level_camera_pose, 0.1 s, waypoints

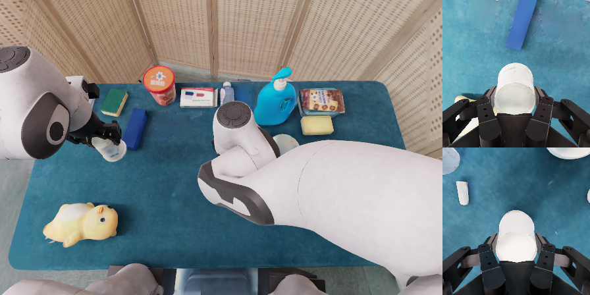R 27 744 241, 1 100 2, 72 1 -70, 56. L -328 613 259, 0 100 0, 99 0 14, 56. Camera 849, 0 93 37, 100 0 0
R507686310501600502572501430056 L418653315500600500599500514056

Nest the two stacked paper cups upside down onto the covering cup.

R505691312500600501572501430056
